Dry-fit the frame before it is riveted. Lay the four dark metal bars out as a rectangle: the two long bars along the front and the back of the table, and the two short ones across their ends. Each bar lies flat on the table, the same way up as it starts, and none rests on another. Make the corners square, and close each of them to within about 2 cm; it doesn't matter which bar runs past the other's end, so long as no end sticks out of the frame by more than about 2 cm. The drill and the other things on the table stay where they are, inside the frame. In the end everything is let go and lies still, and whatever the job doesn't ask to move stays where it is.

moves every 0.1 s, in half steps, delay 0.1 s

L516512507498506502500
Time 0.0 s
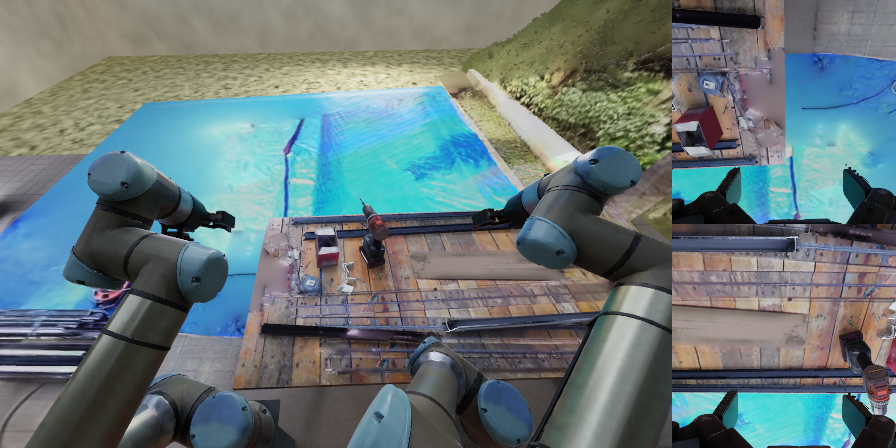C546 R597632369498588547400500497088 L416630367497588548400498498087

L556544529493524505500
L619594552486548511500
L681644562478572516500
L731686543473590521500
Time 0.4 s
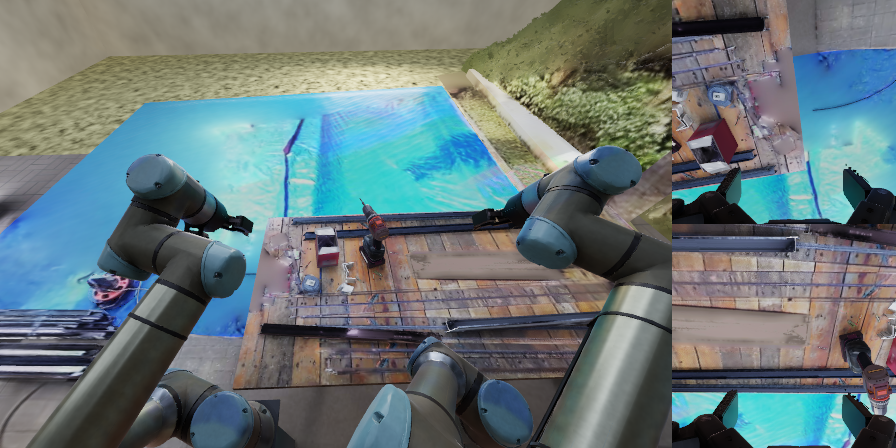C546 R597632369498588547400500497088 L430640373502590543402494517087

L658628519482564515500
L668644487480570516500
L689674455479584520500
L667656455481574518500
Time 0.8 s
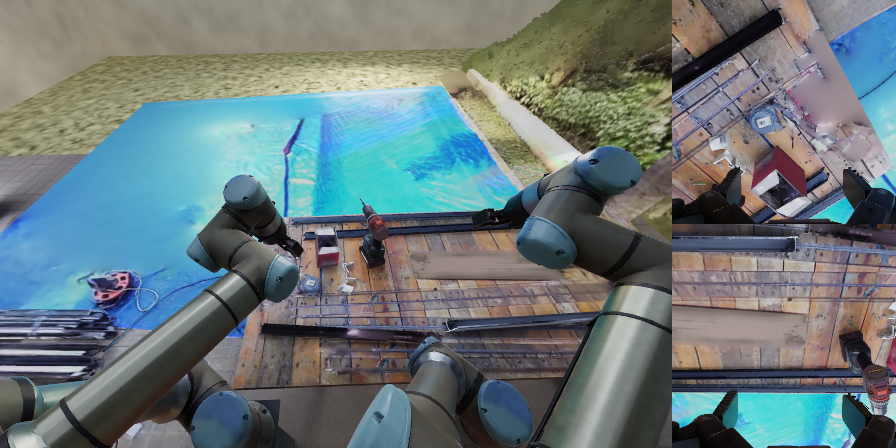C546 R597632369498588547400500497088 L470674374509597524428490568087

L645650426483574517500
L640660396483580517500
L622642406484570515500
L586622402486560513500
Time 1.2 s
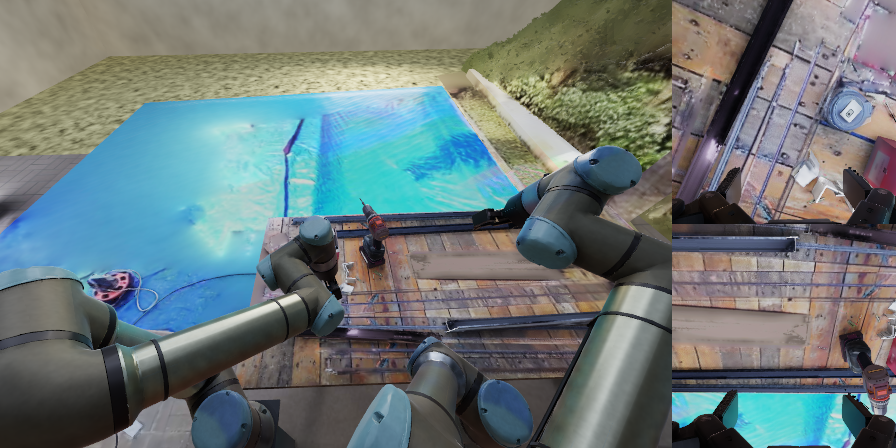C546 R597632369498588547400500497088 L493699360507599511464492593087

L567614397486560513500
L570632376485570517500
L535578423492544510500
L514534465497518505500
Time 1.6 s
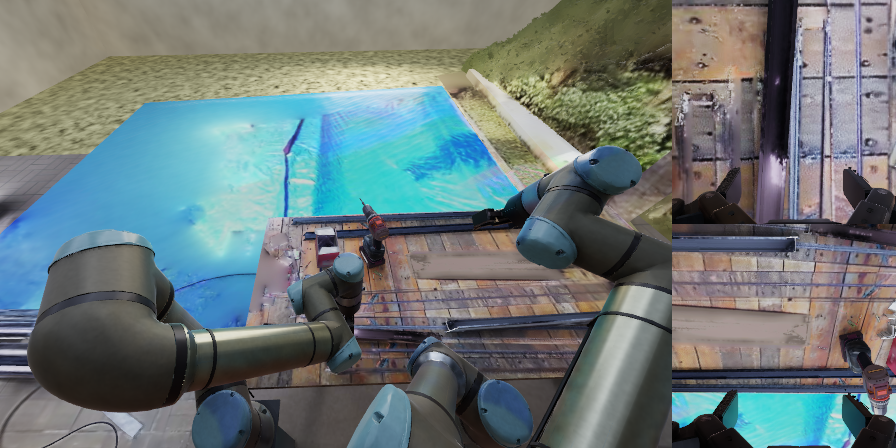C546 R597632369498588547400500497088 L505720342501600501501499600087

L505508491
hold
hold
hold
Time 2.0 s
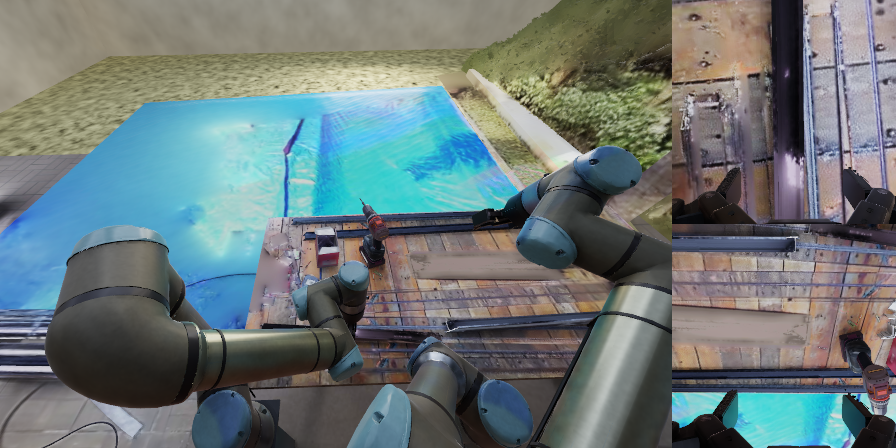C546 R597632369498588547400500497088 L506722339500600500506500600087

L500512500500500500462
L500524500500500500462
L500534500500500500463
L500534500500500500480
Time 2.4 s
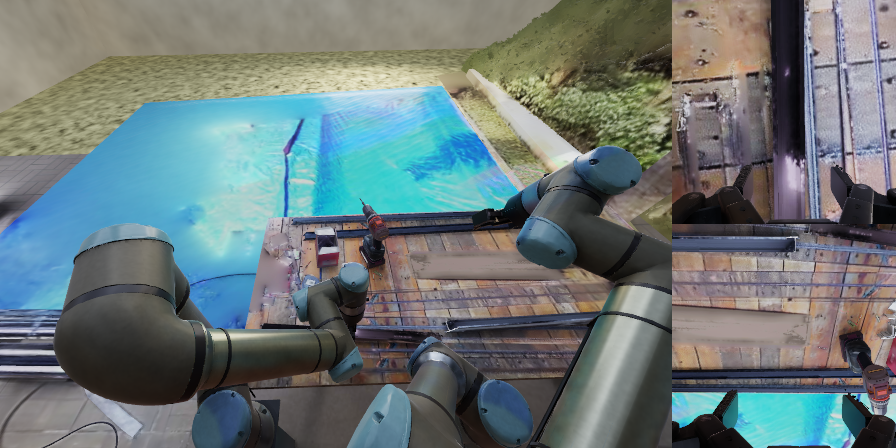C546 R597632369498588547400500497088 L506726339500600500506500600054

L500534498
L500532498
L502524500
L502516500
